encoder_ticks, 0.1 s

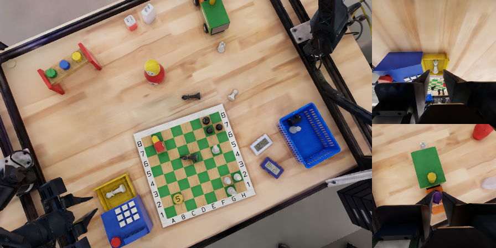R joints -59 125 100 -83 -19 -130, 274 -233 80, -40 16 -91, 37 93 0, 17. L joints -60 64 33 -44 -26 123, -136 295 75, 2 -50 -87, 100 1 1, 27. Camera -115 16 704, 10 -5 -99, -42 -91 0
1378,3466,3191,1108,1828,565,17,1368,2773,2418,1545,1757,3444,27

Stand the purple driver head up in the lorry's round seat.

1377,3469,3179,1121,1828,564,3,1368,2773,2418,1545,1757,3444,25
